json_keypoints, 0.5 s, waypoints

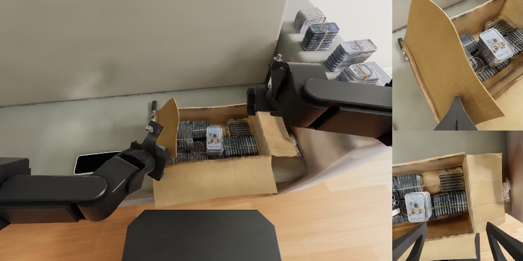R 507 -166 253, 29 -2 -96, -7 -100 0, 79. L 424 116 176, 63 -34 -69, -47 -88 1, 0. Base. Camera 216 24 644, 51 0 -86, 0 -100 0
{"right": {"points": [473.0, -164.1, 368.1, 510.7, -117.1, 253.1, 504.3, -215.8, 253.2]}, "left": {"points": [348.2, 156.9, 259.1, 419.5, 106.9, 175.9, 428.9, 124.6, 175.8]}, "base": [0.0, 0.0, 0.000]}

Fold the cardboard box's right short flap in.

{"right": {"points": [465.6, -216.1, 393.9, 503.7, -169.9, 278.5, 493.3, -269.5, 278.6]}, "left": {"points": [372.0, 130.2, 244.3, 434.8, 81.7, 153.7, 444.9, 99.0, 153.6]}, "base": [0.0, 0.0, 0.002]}
